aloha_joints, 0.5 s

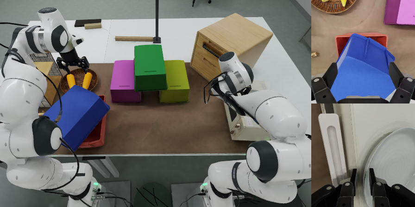R joints 1 -21 -4 -135 -35 106 19, 421 -524 226, -6 -49 -87, -10 -86 49, 23. L joints 0 -7 -2 -100 -1 91 -2, 507 391 353, -2 0 -100, 3 -100 -1, 87. Camera -192 -17 1078, 56 -1 -83, -2 -100 0
[0.004, -0.124, -0.040, -1.739, -0.018, 1.583, -0.026, 0.99, 0.018, -0.375, -0.068, -2.352, -0.610, 1.852, 0.339, 0.26]

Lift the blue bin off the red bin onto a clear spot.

[0.004, -0.124, -0.040, -1.739, -0.018, 1.583, -0.026, 1.00, 0.019, -0.386, -0.066, -2.358, -0.609, 1.842, 0.340, 0.25]
